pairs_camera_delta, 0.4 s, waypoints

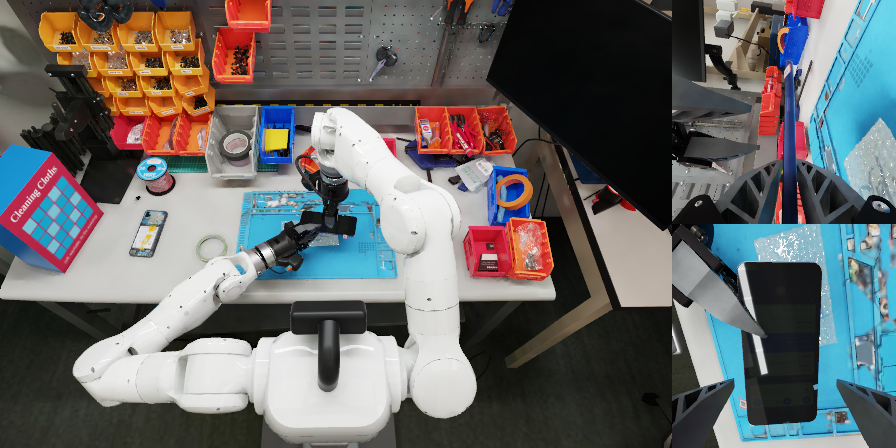R -1 -28 1133, -2 60 80, 16 -79 60, 79. L -53 8 1158, 80 -43 42, -3 66 75, 9. Camera 1087, 1 -53 -85

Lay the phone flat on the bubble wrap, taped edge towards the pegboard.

R: position x=-9 y=+6 z=+8 rotation rx=-0.2 ry=+0.0 rz=+0.0 grip=+1 | L: position x=+4 y=-3 z=+0 rotation rx=+4.0 ry=+0.5 rz=+0.3 grip=-9
